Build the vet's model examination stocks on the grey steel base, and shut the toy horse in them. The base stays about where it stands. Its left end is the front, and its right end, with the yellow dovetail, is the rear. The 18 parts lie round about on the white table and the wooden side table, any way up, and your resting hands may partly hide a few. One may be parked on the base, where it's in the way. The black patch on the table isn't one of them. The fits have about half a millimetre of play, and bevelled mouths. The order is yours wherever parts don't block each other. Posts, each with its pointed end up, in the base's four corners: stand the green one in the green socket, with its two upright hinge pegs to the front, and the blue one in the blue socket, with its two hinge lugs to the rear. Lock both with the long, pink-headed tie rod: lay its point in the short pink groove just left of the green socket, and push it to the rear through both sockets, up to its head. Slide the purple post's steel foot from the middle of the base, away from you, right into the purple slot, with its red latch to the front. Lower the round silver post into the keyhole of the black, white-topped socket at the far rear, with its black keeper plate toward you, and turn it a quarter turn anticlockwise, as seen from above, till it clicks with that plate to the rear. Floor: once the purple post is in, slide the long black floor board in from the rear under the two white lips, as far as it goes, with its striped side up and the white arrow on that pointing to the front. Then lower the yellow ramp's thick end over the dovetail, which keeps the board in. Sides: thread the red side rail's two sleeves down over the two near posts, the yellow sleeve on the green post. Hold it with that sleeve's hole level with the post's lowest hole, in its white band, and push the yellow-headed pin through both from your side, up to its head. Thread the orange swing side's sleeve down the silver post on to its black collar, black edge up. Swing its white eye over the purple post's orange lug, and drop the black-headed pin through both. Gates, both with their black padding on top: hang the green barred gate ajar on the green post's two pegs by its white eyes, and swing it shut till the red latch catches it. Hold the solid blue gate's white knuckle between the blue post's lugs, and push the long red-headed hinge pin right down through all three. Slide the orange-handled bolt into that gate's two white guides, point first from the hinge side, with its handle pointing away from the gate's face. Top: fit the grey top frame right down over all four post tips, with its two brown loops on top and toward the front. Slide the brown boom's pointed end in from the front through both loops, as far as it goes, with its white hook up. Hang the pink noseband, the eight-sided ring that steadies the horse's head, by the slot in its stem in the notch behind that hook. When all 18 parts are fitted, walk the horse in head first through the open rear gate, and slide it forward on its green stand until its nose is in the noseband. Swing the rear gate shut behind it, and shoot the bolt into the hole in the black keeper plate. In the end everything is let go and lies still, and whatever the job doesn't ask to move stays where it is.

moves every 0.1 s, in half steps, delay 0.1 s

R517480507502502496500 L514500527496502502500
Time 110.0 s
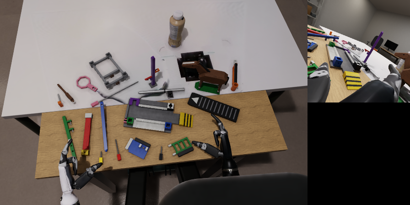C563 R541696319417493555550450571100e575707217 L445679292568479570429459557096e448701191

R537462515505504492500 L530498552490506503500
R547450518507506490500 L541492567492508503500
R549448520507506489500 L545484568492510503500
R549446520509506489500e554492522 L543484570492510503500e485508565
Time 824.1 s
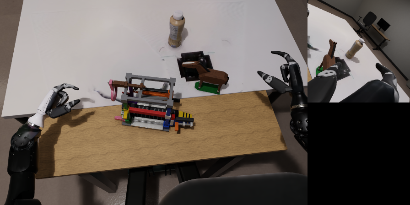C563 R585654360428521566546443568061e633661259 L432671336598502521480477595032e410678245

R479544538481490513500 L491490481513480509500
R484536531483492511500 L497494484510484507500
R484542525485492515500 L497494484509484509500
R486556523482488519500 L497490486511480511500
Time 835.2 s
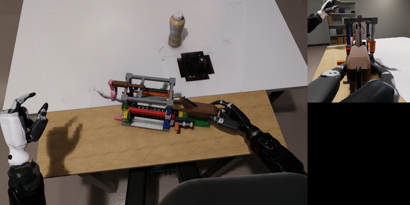C563 R547688332401500514514499599038e621683250 L422638316553502585447422534033e418692221

R486494505
R482496505
R482494505
R482494505
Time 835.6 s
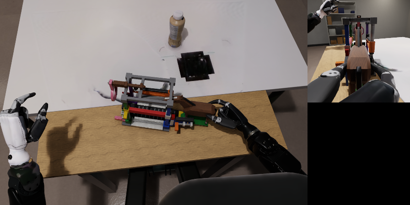C563 R544688333401499514514500599038e620683252 L422638316553502585447422534033e418692221

R488494503
R488494503e501492514
R486496503e501490516
R484492503
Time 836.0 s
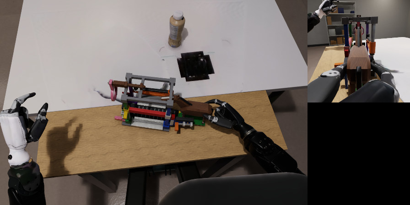C563 R541689333401500514514500599038e619683253 L422638316553502585447422534033e418692221

R485490507
R483490507
R484494505
R488494503
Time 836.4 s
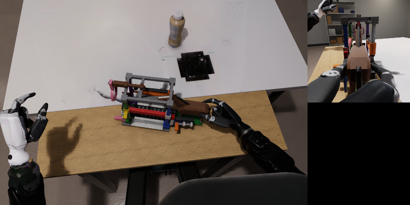C563 R539688334401499514514500599038e618683255 L422638316553502585447422534033e418692221

R488494503
R486496503
R482496503e497494516
R482494505e497492518
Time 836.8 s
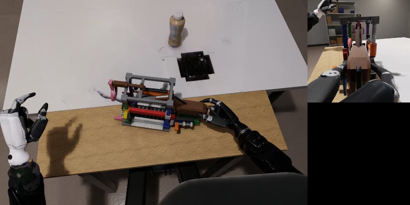C563 R536689334401500514514500599038e617683256 L422638316553502585447422534033e418692221

R484490505
R485490507
R488494505
R486496503
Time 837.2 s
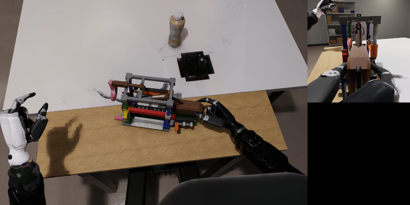C563 R534688334401499514514499599038e616683258 L422638316553502585447422534033e418692221

R488496505
R486496505e495494516
R484496505e495492518
R483494507
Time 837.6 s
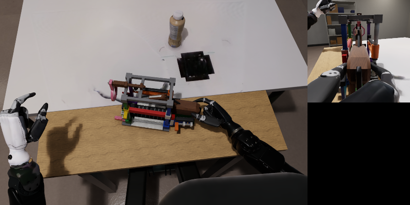C563 R531689334401500513513499599038e614683260 L422638316553502585447422534033e418692221

R485492509
R490492505
R488494505
R488496505
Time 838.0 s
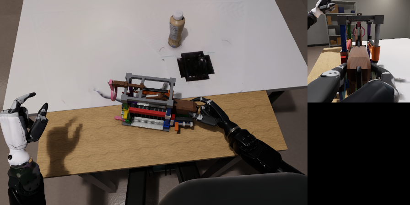C563 R529688335401500514514499599038e613683261 L422638316553502585447422534033e418692221

R484496505
R484498505
R484498505e495492518
R484496505e495492518
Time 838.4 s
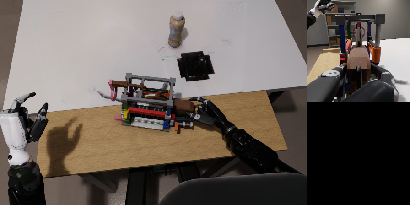C563 R525689335401500514514500599038e611684263 L422638316553502585447422534033e418692221

R490492505
R498492506
R500496504
R500496504
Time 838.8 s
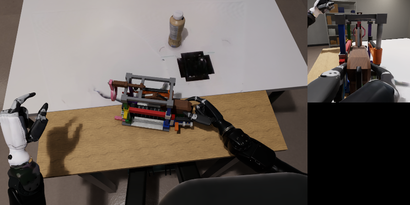C563 R525688336401500513513499599038e611683264 L422638316553502585447422534033e418692221

R500496504
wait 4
R498502502
R494502502502502502490
R492504499
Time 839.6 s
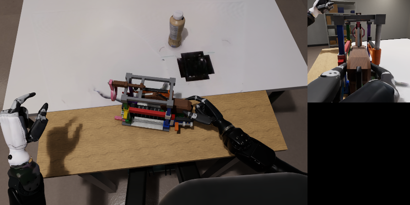C563 R524688337401499514514499599038e610683264 L422638316553502585447422534033e418692221

R490504499
R494508498
R498506498
R500506500
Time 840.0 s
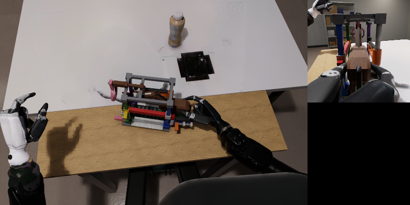C563 R523688337401498514514499599038e609684264 L422638316553502585447422534033e418692221

R500506500
R498506498
R498506496
R498506496
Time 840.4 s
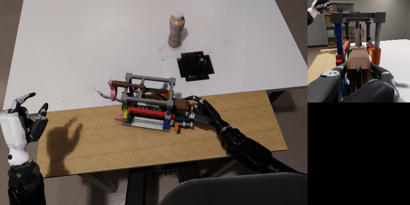C563 R523689337401498515515499599038e609684264 L422638316553502585447422534033e418692221

R498508498
R498506498
R498506498
R500506498
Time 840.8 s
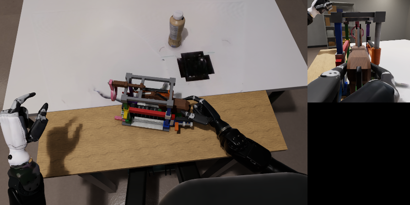C563 R523689337401498515515498599038e608685264 L422638316553502585447422534033e418692221

R500506496
R500506496
R500506496
R500504498
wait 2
R500504498
hold
R498502498
R496502496
R494500494
R494500496
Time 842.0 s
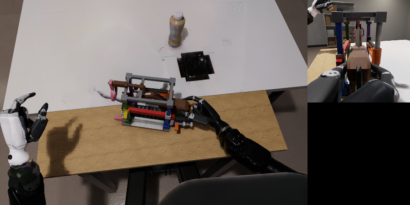C563 R523689336401498515515498599038e608685264 L422638316553502585447422534033e418692221

R496502498
hold
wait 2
R498502498500500500526
R498502500500500500526
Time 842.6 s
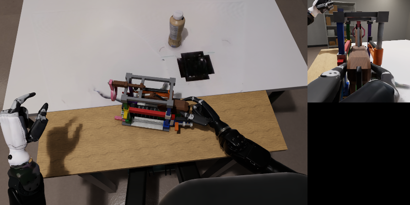C563 R522689336401498514514498599044e608685264 L422638316553502585447422534033e418692221

R498502500500500500520
R500498500500502500506
R502498500
hold
